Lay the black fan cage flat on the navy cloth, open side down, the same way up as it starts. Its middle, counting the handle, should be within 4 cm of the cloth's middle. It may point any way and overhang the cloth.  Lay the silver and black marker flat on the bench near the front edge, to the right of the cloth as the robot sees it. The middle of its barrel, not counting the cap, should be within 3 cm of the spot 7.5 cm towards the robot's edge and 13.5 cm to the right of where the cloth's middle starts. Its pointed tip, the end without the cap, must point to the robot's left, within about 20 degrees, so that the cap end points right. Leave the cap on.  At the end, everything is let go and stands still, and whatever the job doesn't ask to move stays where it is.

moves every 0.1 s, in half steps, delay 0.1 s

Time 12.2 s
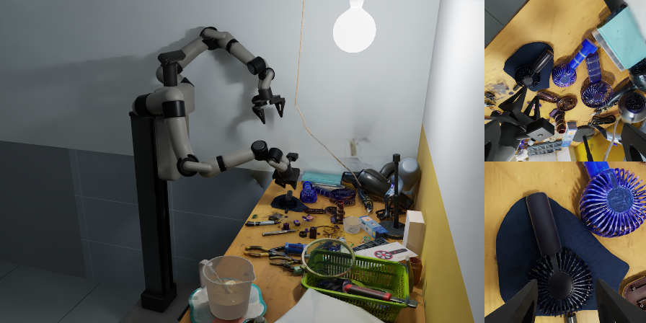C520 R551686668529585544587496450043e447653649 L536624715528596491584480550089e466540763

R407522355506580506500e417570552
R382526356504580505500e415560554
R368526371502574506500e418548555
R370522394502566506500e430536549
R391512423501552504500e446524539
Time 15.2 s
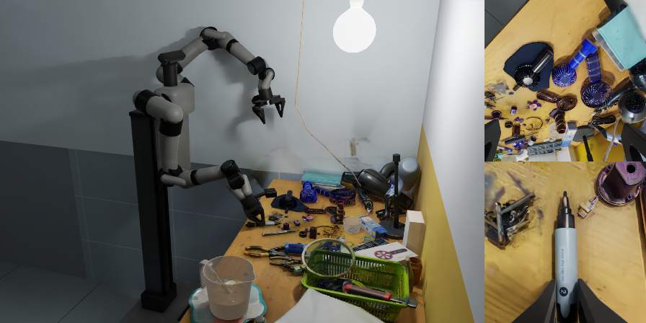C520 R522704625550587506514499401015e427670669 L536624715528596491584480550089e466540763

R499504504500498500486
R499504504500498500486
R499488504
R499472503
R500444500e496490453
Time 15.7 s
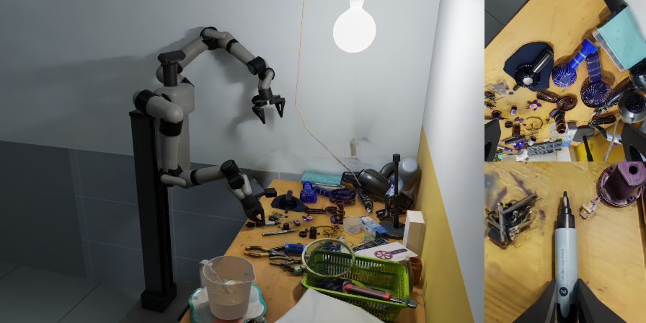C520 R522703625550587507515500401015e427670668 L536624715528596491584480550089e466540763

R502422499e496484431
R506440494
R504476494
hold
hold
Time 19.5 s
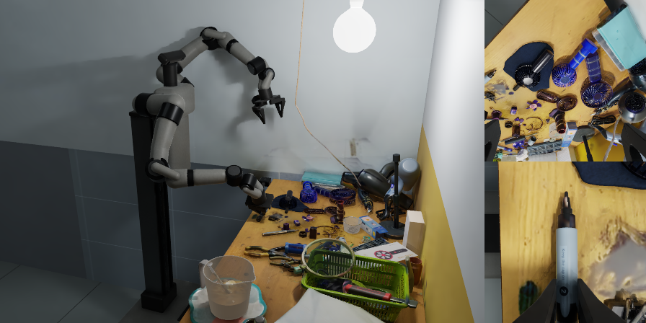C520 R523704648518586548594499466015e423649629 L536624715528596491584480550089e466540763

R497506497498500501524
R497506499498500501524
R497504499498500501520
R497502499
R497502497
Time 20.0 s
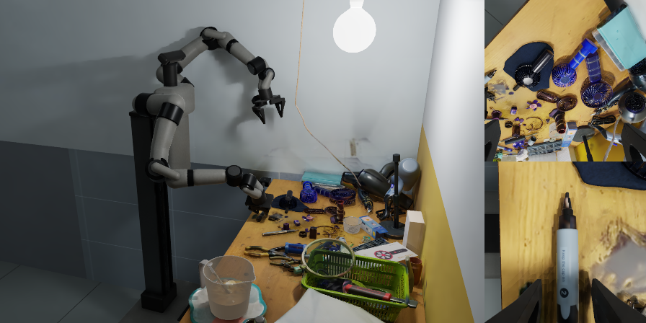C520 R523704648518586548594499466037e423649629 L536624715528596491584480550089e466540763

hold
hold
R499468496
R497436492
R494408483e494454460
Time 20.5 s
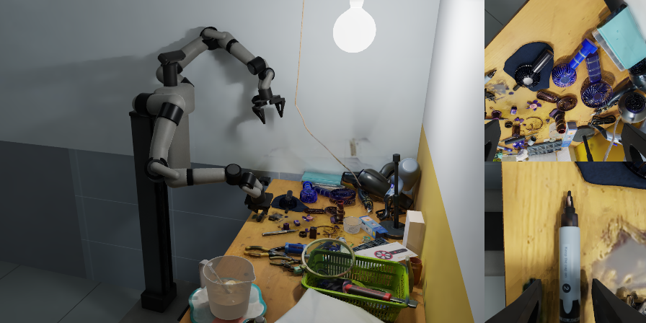C520 R522701648518587547594499466037e422648628 L536624715528596491584480550089e466540763

R493394469e493440451
R497432474
R498476488
R495502504
R493504505
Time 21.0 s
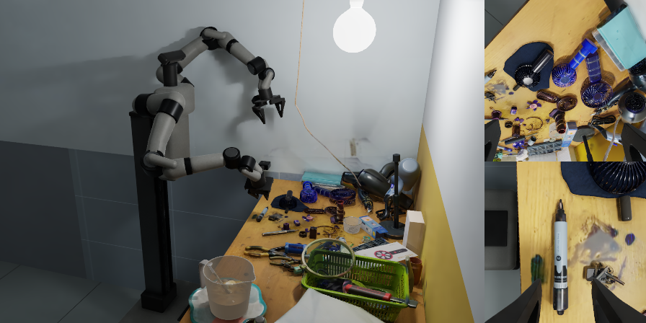C520 R522685643519587545594497466037e421640621 L536624715528596491584480550089e466540763

R495502504
R497502503
hold
hold
hold
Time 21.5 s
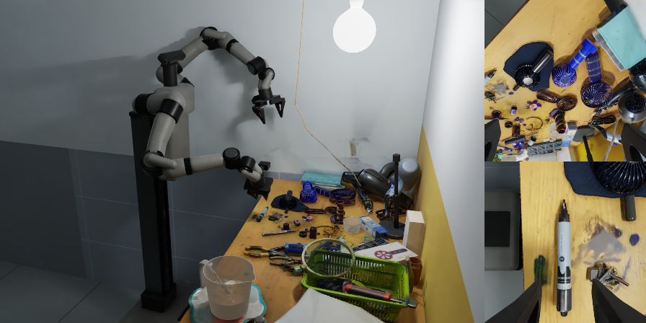C520 R521685644519587546594498466037e421640621 L536624715528596491584480550089e466540763

hold
hold
hold
hold
hold
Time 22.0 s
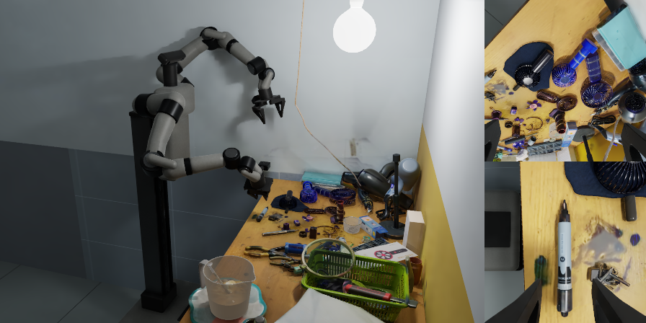C520 R521686644518587546594498466037e421640621 L536624715528596491584480550089e466540763

hold
hold
hold
hold
hold
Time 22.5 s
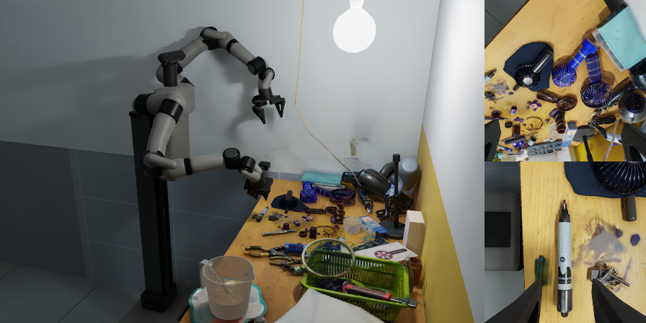C520 R521686644518587546594498466037e421640621 L536624715528596491584480550089e466540763

done
